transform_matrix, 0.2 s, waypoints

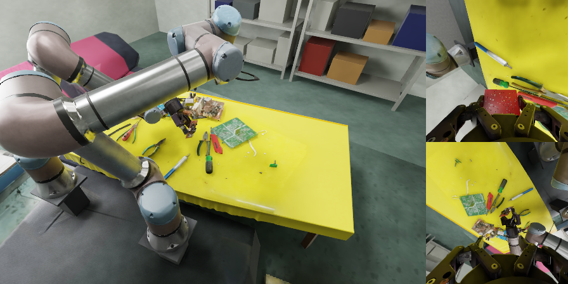R 421 -254 385, 32 38 -87, -76 65 0, 87. L 410 -178 124, -38 -74 -55, 80 4 -60, 83. Camera -277 -577 823, 67 28 -69, 38 -92 0
right matrix: -0.570 -0.756 0.323 0.421 -0.655 0.655 0.377 -0.254 -0.496 0.004 -0.868 0.385; gripper: 0.087
left matrix: -0.468 0.798 -0.379 0.410 0.669 0.039 -0.743 -0.178 -0.578 -0.601 -0.552 0.124; gripper: 0.083

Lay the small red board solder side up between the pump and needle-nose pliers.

right matrix: -0.570 -0.756 0.323 0.421 -0.655 0.655 0.377 -0.254 -0.497 0.003 -0.868 0.385; gripper: 0.088
left matrix: -0.672 0.592 -0.446 0.360 0.726 0.408 -0.553 -0.164 -0.145 -0.695 -0.704 0.067; gripper: 0.043
